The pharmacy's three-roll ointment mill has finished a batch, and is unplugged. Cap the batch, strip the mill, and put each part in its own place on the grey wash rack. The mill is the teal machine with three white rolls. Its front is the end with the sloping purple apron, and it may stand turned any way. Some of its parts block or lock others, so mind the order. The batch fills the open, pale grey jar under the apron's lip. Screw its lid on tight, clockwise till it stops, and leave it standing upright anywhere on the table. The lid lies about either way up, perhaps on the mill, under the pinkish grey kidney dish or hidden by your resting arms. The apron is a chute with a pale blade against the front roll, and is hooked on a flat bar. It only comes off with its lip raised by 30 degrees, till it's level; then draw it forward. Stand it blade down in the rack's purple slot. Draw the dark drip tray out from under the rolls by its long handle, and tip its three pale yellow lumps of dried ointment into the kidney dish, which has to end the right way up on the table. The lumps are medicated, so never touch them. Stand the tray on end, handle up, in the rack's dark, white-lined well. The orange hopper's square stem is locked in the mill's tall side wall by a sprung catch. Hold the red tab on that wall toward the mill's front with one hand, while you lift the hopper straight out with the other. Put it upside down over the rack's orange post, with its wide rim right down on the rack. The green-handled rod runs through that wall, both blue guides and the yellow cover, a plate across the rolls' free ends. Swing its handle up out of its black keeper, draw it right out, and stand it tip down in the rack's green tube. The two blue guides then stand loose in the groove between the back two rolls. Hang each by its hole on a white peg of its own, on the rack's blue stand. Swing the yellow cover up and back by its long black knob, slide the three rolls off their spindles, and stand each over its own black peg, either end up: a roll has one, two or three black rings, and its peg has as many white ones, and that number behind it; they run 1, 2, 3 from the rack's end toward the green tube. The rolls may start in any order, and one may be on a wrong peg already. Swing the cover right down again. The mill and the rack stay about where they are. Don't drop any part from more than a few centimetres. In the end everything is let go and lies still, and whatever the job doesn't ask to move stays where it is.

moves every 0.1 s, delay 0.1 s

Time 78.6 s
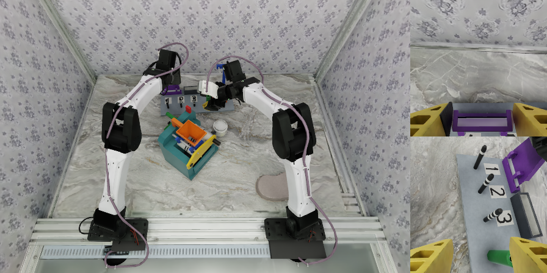C559 R498685405430565529508466594046 L460685442493568573600502507049

L500505502
hold
L500498501
L500497501
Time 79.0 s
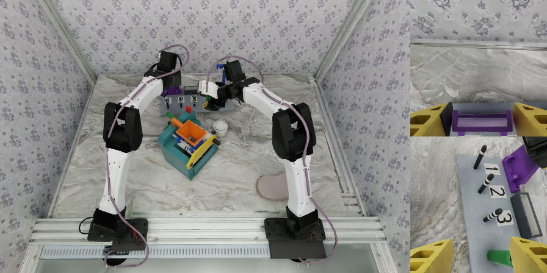C559 R498685405430565529508466594046 L460688442493568573600503507049

L500498501
L500498501
L500498500
L500497500
L500498501
L499498501
L500498500
L500498500500500500524
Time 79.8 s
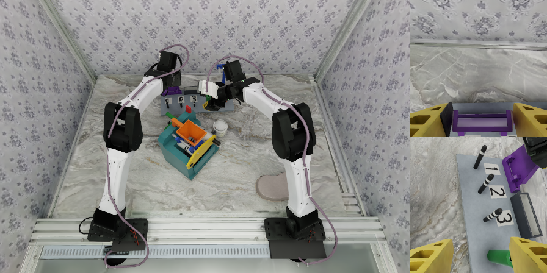C559 R498685405430565529508466594046 L460688442493568573600503507049

L500498500500500500524
L499498501500499500521
L502496502
L503496503
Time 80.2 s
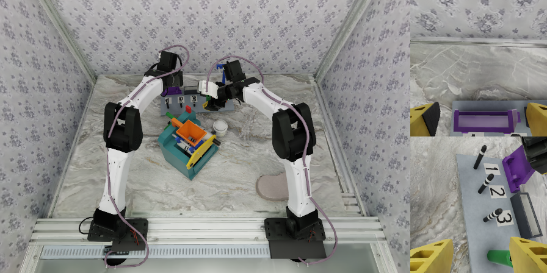C559 R498685405430565529508466594046 L459688441491569572600504508072

L503497502
R514497494498500497540 L505491496
R527493488497500493540 L508484491501502498500
R533491486497500492528 L508480488
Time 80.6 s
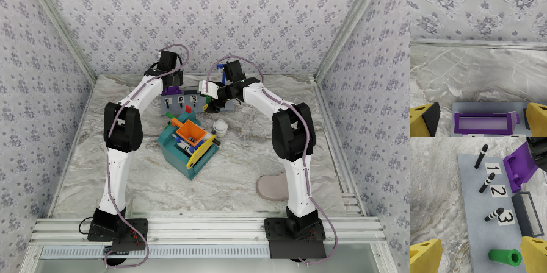C559 R499685404431567528507468594075 L459688442491569572600504508072

R539492480498500491509 L508473484
R545499475497500489505 L508465480
R548509468494499487500 L508454478502501498500
R536513475494499489500 L507455482503501498500
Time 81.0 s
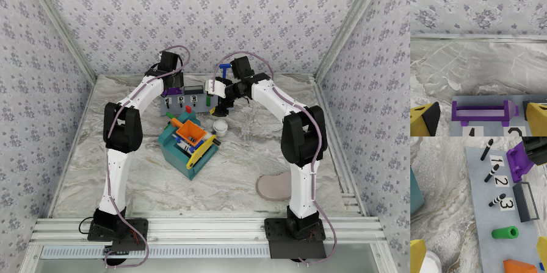C559 R509679398436572527505468595093 L460686439491570570600505507072

R535516473494498489500 L505457481504501497464
R535519469494498488500 L503463478504502497464
R541520462493498487500 L503466475503503498481
R534515471495498490500 L505467482504503497500
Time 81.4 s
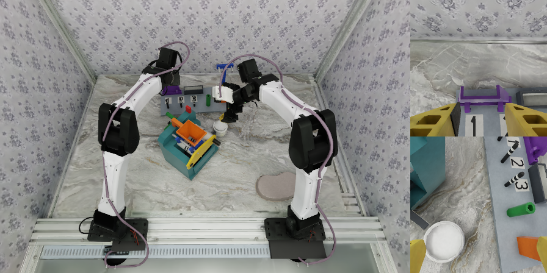C559 R517681389443579523500472596093 L460681434492571570600505506036

R533514471495498490500 L508463480507505496500
R533517468495498489500 L508464474509508495500
R537521461494497488500 L509463468510511495500
R531518468494498490500 L511459480512510494500
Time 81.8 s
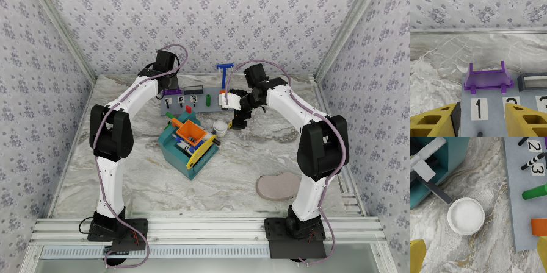C559 R525682381449584520496475597093 L458679425494572569600506503036

R531517469495498490500 L513452481515511493500
R532519467495498489500 L513453476516513493500
R536523459494498488500 L511455465515515493500
R530519468494498490500 L512456475514513493500
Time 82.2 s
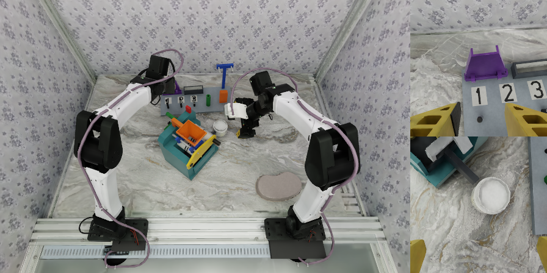C559 R531684372456588518493477597093 L458674417501568573600503495036

R531518468494498490500 L512453477516514493500
R532520465494498489500 L511455474516514493500
R536523458494499488500 L509459463515516493500
R530519465494499490500 L508461472514513494500
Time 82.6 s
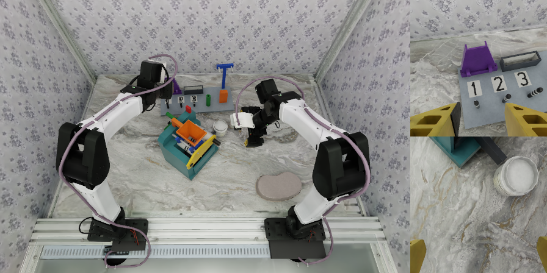C559 R539687363463592516490479597093 L459667408511562577599500486036

R530518466494499489500 L509457473515513493500
R531519464493499488500 L510458470515514493500
R536523456492499487500 L509461461515516493500
R531519463492499489500 L509463469513514494500
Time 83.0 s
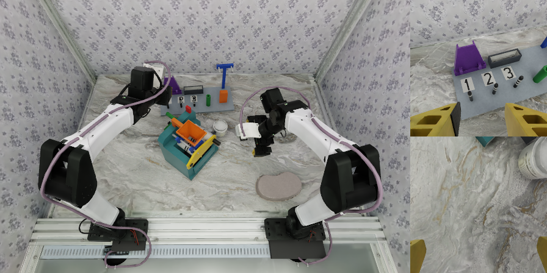C559 R544688356469594515488481597093 L460661400520557580597498477036

R531518463492500489500 L508460470515514494500
R532518461492500488500 L507462468515514494500
R537521453491500487500 L506465459514516494500
R531518460491500489500 L505467468513513494500
